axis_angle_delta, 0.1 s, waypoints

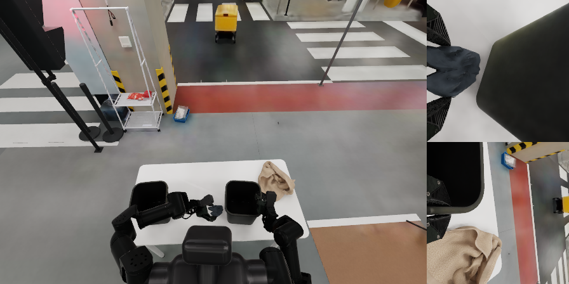R 439 -303 211, 83 -3 -55, -9 -99 -8, 10. L 387 -24 64, 16 -59 -79, -97 -26 0, 71. Camera -51 -27 1299, 64 0 -77, -1 -100 -2

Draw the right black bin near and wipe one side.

right position: 1.0 -0.3 0.5; rotation: -0.04 -0.16 0.99 3.2; gripper: 0.0
left position: -0.3 1.7 3.6; rotation: 0.61 -0.72 -0.32 0.2; gripper: 3.1
